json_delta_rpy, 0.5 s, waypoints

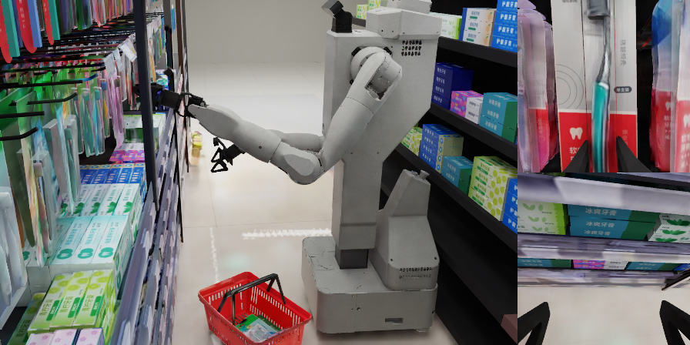R 601 -292 617, 80 -10 -60, -1 -99 16, 89. L 843 228 1081, 93 8 35, 8 -100 0, 21. Base. Head 0 43. Camera 555 1993 1414, -7 -94 -34, -100 7 0

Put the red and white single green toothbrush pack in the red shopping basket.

{"right": {"position": {"x": -0.1, "y": 0.0, "z": -0.1}, "rotation": {"roll": -0.1, "pitch": 0.0, "yaw": 0.0}}, "left": {"position": {"x": -42.1, "y": -6.6, "z": 12.3}, "rotation": {"roll": 0.1, "pitch": -0.1, "yaw": -0.1}, "grip": 0.18}, "head": {"pan": 0.0, "tilt": 0.1}}
